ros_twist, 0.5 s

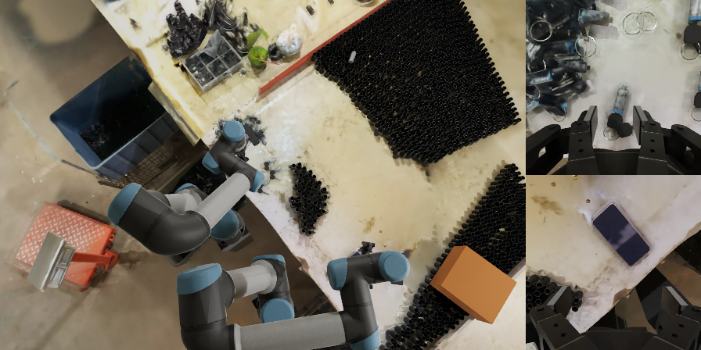R 324 -190 306, -2 -1 -100, -65 -76 2, 85. L 209 425 66, 1 0 -100, 3 -100 0, 36. Camera 65 11 1457, 13 20 -97, 85 -53 0

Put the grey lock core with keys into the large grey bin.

right_twist: {linear: {x: 0.000, y: 0.000, z: 0.000}, angular: {x: 0.00, y: 0.00, z: 0.00}}
right_gripper: {position: 0.085}
left_twist: {linear: {x: 0.000, y: -0.006, z: -0.013}, angular: {x: 0.00, y: 0.00, z: -0.19}}
left_gripper: {position: 0.035}
